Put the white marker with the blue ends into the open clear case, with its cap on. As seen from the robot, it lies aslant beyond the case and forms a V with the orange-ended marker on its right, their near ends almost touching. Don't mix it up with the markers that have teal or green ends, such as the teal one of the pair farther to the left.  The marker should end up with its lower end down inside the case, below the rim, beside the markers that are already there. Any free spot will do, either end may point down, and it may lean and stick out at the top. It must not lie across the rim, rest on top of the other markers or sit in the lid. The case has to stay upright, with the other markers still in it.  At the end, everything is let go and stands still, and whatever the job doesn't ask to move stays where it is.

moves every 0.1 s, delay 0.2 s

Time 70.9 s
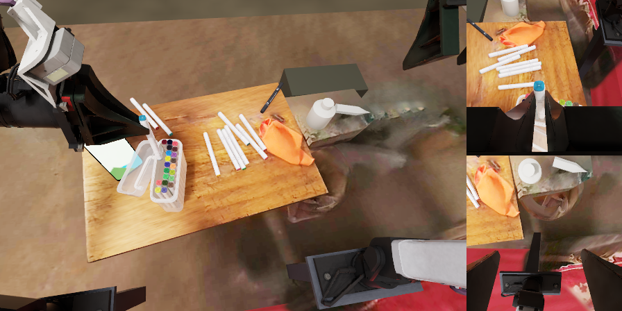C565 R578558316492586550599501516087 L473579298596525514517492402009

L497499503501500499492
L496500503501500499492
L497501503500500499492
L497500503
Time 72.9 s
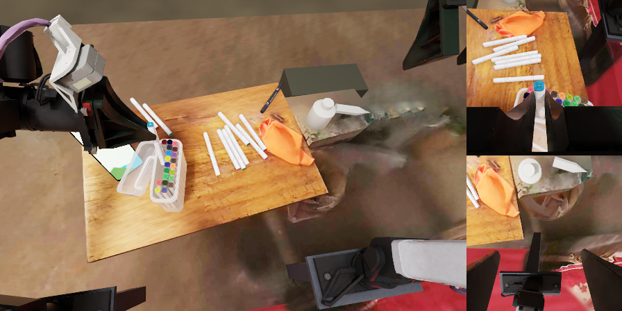C565 R578558316492586550599501516087 L473587300596526513517486402009

L499512492
L499513492
L499513492
L499513492498502499492
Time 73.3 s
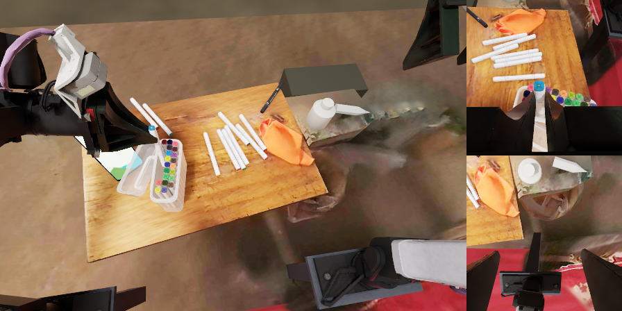C565 R578558316492586550599501516087 L473590300596526513517487402009

L499513492498502499492
L499512492
L499512492
L500512493
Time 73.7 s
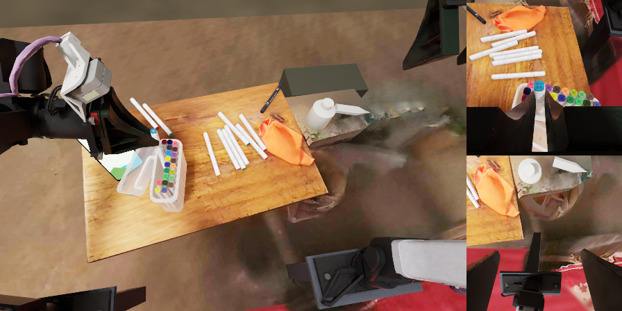C565 R578558316492586550599501516087 L473593300596526513517486402009

L500512492
L500513491
L500513491
L500512491
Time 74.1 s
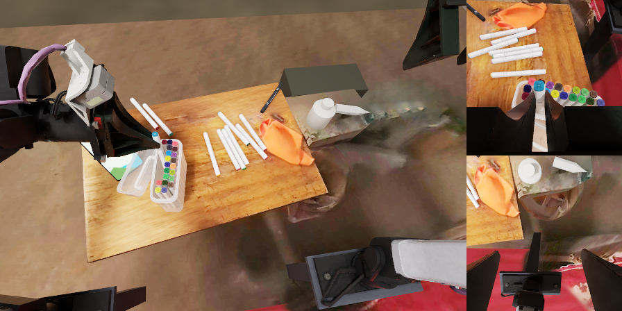C565 R578558316492586550599501516087 L473595300596526513517487402009

L500512491
L501512491500502499492
L501512491
L501512491
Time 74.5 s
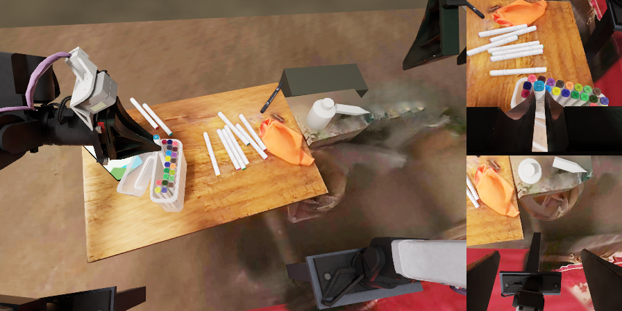C565 R578558316492586550599501516087 L473598300596526513517487402009

L501513491
L501512491
L501512490
L500512491500502499492
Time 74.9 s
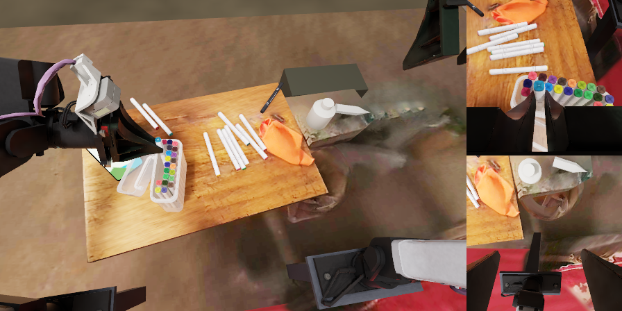C565 R578558316492586550599501516087 L473600300596526513516488402009

L500512491
L500510491
L500507491
L500505491
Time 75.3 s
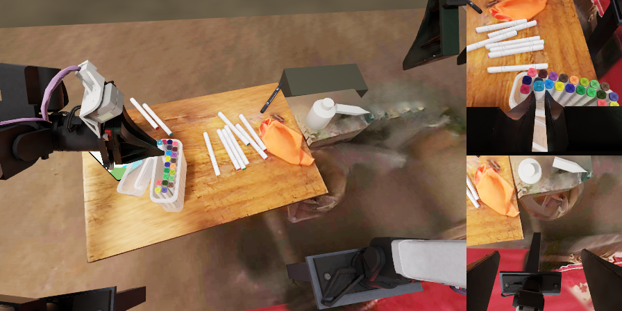C565 R578558316492586550599501516087 L473603300596526512516488402009

L500504491
L500504491
L500502493
L500501494
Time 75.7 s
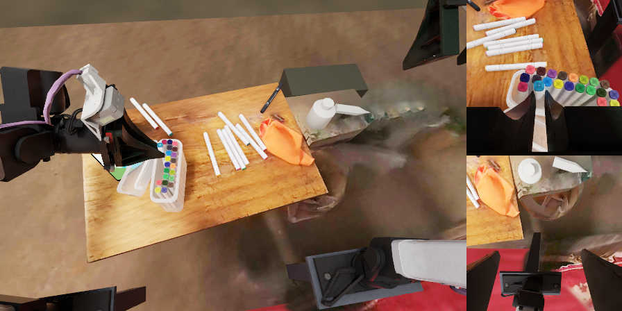C565 R578558316492586550599501516087 L473604299596526512516487402009

L500501494
L500501494
L500501494
L500499496
L500498498
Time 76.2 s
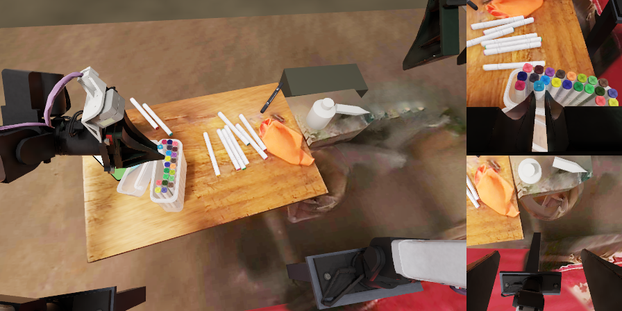C565 R578558316492586550599501516087 L473605298596526511515487402009

L500497499
L500497499
L500498499
L500498499
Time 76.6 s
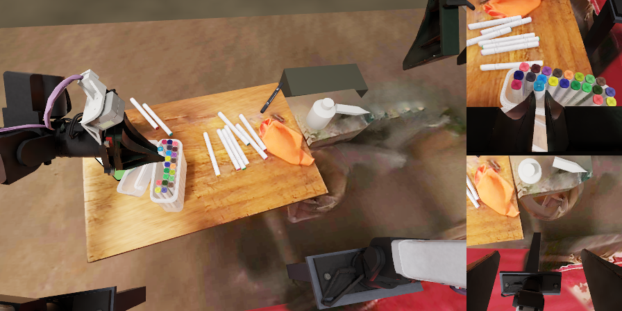C565 R578558316492586550599501516087 L473605297596525511514487402009

L500497500
L500497500
L500497500
L500497500
L500497500
L500497500
L500497500
L500497500
L500497500
L500498500
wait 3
L500500500500500500514
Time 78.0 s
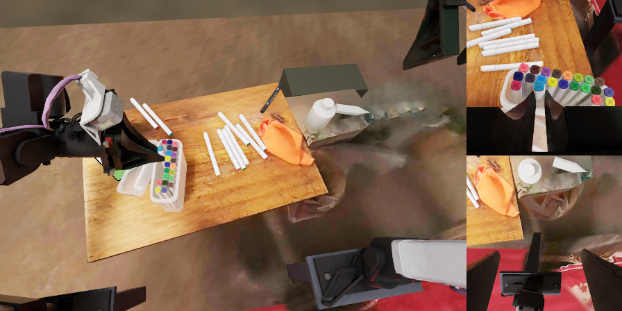C565 R578558316492586550599501516087 L473604297596525511514487402009

L500500500500500500513
L500500500500500500510
hold
hold
hold
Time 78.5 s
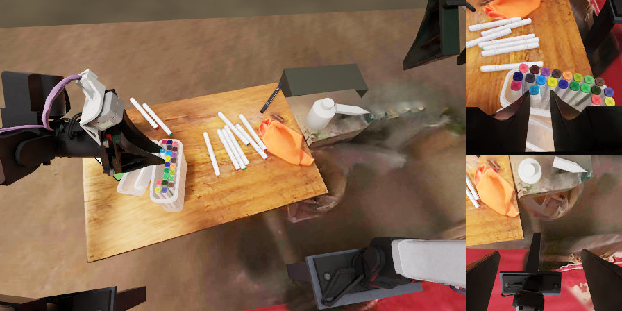C565 R578558316492586550599501516087 L473604297596525511514487402021

L500496500501500500500
L500493500502500499500
L500486499505500499500
L500481498507500499500
L496475496509500499500
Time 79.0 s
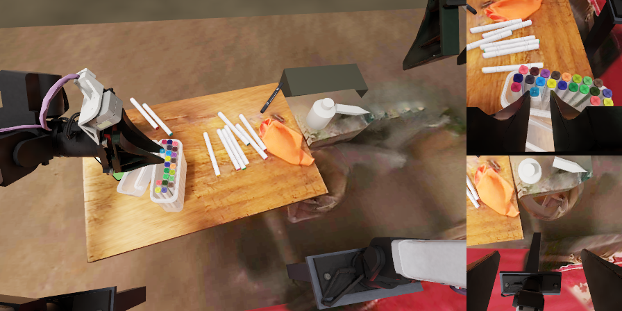C565 R578558316492586550599501516087 L473603297596525511514489402021

L493472495510500499500
L489473495511500499500
L486473498512500499500
L485478502511499499500
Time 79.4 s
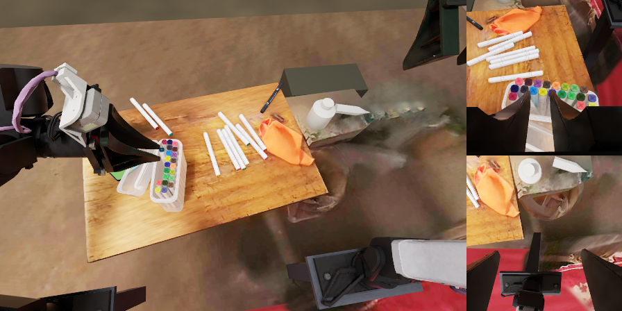C565 R578558316492586550599501516087 L473595294597522512513498401021

L487480505511500499500
L491484507508500499500
L494487508507500499500
L496489508506499500500
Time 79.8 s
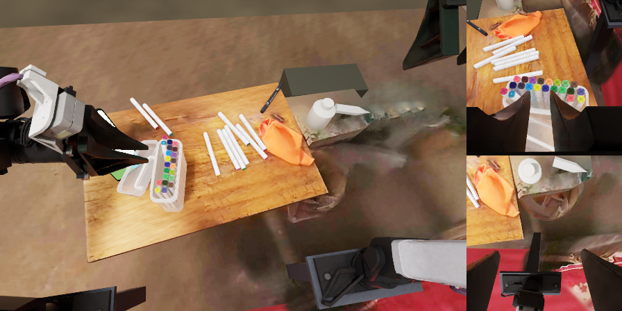C565 R578558316492586550599501516087 L469591292597521513513504401021

L496491508504499500500
L496491508503498500500
L496492508
L496492508
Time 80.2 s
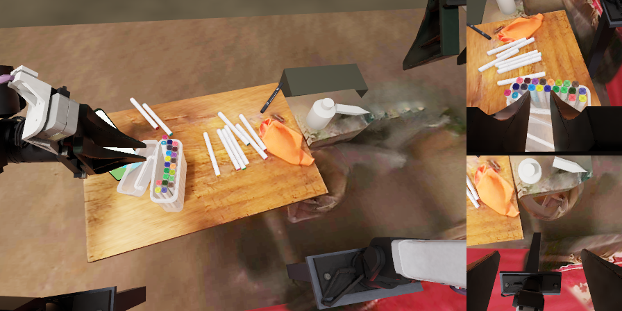C565 R578558316492586550599501516087 L469590292597520513512507401021

L496493508
L496493508
L496493507
L496493507
L496493507
L496494507
L496494508
L496494508
L496494508
L496494507
L496494507
L497494507
L498494507
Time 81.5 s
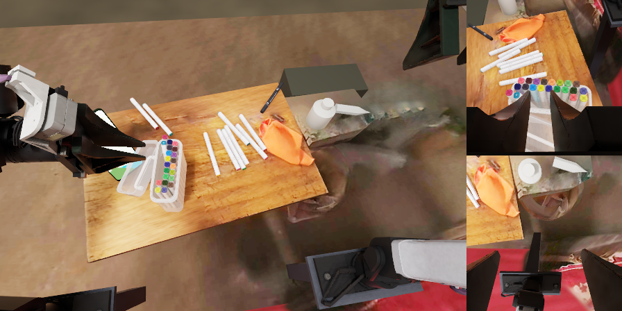C565 R578558316492586550599501516087 L469589292597520514512508401021

L498494506
L497494506
L497494506
L498494506
L498494506
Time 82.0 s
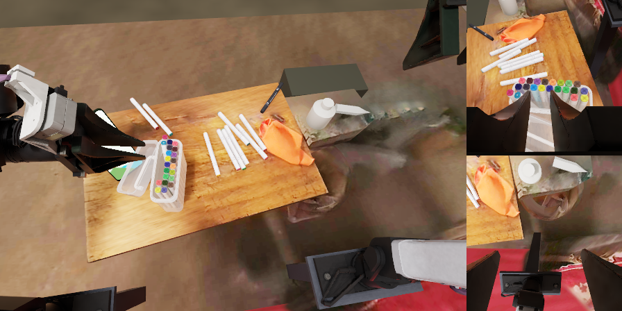C565 R578558316492586550599501516087 L469589292597520514512509401021

L498495506
L498495506
L498495505
L498495506
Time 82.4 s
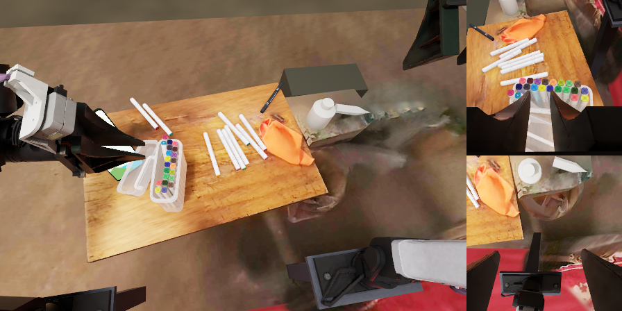C565 R578558316492586550599501516087 L469589293597520514512509401021

L498495506
L498495505
L498495505
L498495506
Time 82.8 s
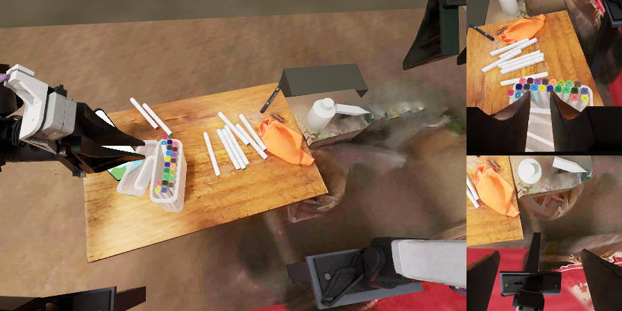C565 R578558316492586550599501516087 L469589293597520514512509401021

L498495506
L498495505
L498495505
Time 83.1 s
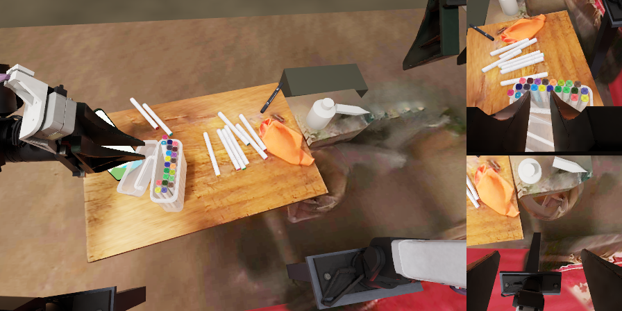C565 R578558316492586550599501516087 L469589293597520514512509401021

done
